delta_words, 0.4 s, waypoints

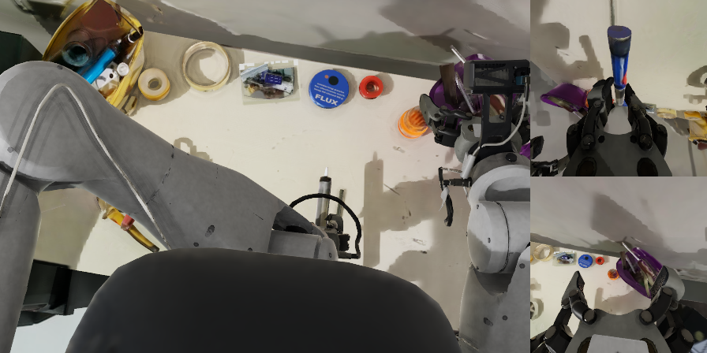R 273 827 243, -2 57 82, 100 1 2, 121. L 83 960 70, 24 95 22, -97 22 10, 17. Camera 1047, 0 99 16, 100 0 0

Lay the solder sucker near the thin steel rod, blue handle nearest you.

L right 109 down 17 near 26 tipaway 0 close 17
